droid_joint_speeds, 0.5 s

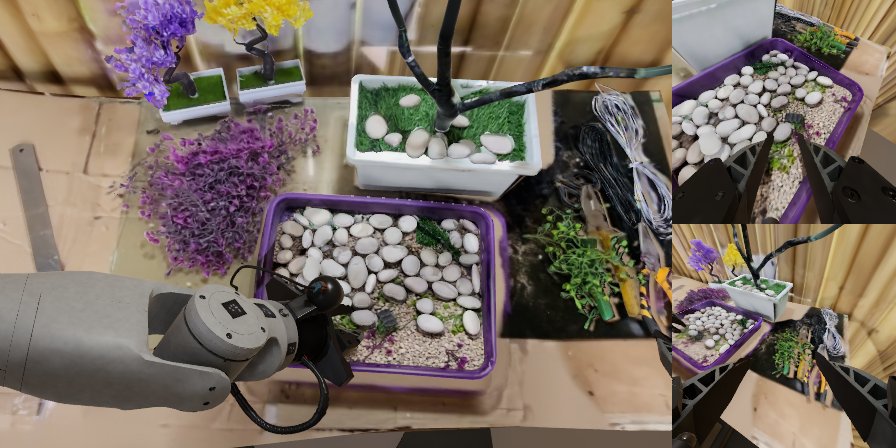R joints -124 -78 153 -120 0 28 82, 255 -409 175, 75 31 -59, 38 -93 0, 82. L joints 13 -48 31 -124 -91 15 31, 291 -44 68, 28 -55 -79, -81 -58 12, 35. Camera 110 -20 827, 38 -1 -92, -2 -100 0

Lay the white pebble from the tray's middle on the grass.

[0.00, 0.00, 0.00, 0.00, 0.00, 0.00, 0.00, 0.00, 0.08, -0.11, 0.01, 0.14, 0.03, -0.05, -0.02, 0.57]
